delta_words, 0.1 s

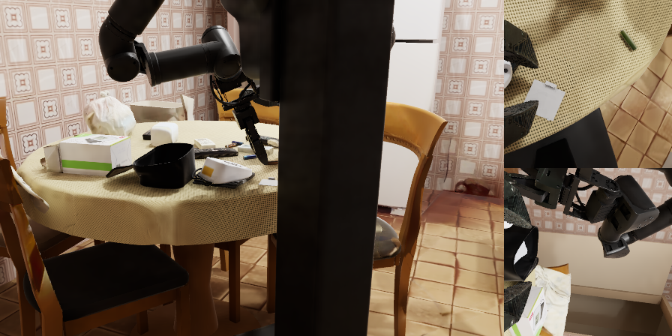R -19 223 1527, -76 -2 -65, -64 -11 76, 67. L 33 376 1353, 35 93 6, 17 0 -99, 42. Camera 435, 0 28 96, 100 0 0

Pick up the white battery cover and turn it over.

R down 1 near 1 open 1 L right 15 down 12 away 6 cw 17 tipleft 4 open 1
